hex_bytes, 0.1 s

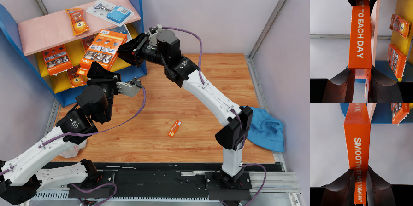R -140 507 516, -89 2 45, 2 100 -1, 17. L -200 507 442, -1 0 100, 1 100 0, 17. Camera 965, -2 86 51, 100 2 0

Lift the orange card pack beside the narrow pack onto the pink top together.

8017FC7FC800800800FFF7EA7F47FB800800800FFF
